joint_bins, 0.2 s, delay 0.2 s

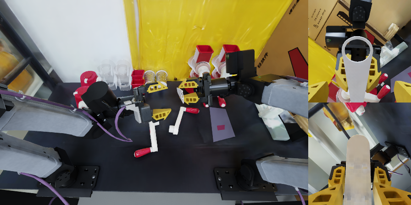R joints 17 70 42 -11 -67 88, 227 -84 213, 3 97 -25, -58 -19 -80, 27. L joints -46 83 23 72 37 43, 178 -24 232, 10 -98 15, -63 -18 -76, 62. Camera -82 9 553, 61 1 -79, 1 -100 0

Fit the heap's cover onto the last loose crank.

128 128 128 128 128 128 61 126 135 135 130 128 129 170
